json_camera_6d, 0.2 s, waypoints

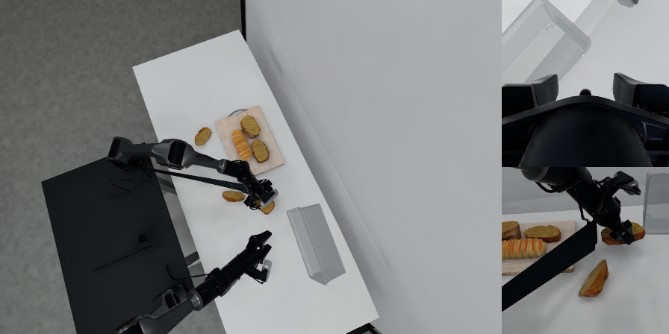R 59 263 871, 70 -39 60, -3 -85 -53, 59. L 59 155 1100, 40 60 69, 74 -65 14, 70. Camera 1183, 0 -22 -98
{"right": {"position": [0.059, 0.263, 0.871], "rotation": [-0.717, -0.352, 0.602, -0.027, -0.849, -0.528], "gripper": 0.059}, "left": {"position": [0.059, 0.155, 1.100], "rotation": [-0.538, -0.456, 0.709, 0.743, -0.654, 0.143], "gripper": 0.070}}

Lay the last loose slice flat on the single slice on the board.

{"right": {"position": [0.059, 0.263, 0.871], "rotation": [-0.717, -0.352, 0.602, -0.027, -0.849, -0.528], "gripper": 0.058}, "left": {"position": [0.073, 0.087, 1.090], "rotation": [-0.509, -0.470, 0.721, 0.756, -0.645, 0.112], "gripper": 0.068}}
